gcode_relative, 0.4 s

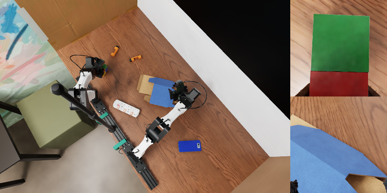R 496 -44 155, 22 79 -57, 97 -26 1, 74. L 158 413 64, 42 25 -87, 51 -86 0, 36. Camera 56 -272 1349, 19 24 -95, 81 -59 1

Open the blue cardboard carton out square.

T1 G91 G1 X0.0 Y0.0 Z0.0 A0.0 B0.0 C0.0 S73.9
T2 G91 G1 X0.4 Y0.1 Z0.6 A-0.1 B0.0 C0.1 S61.3
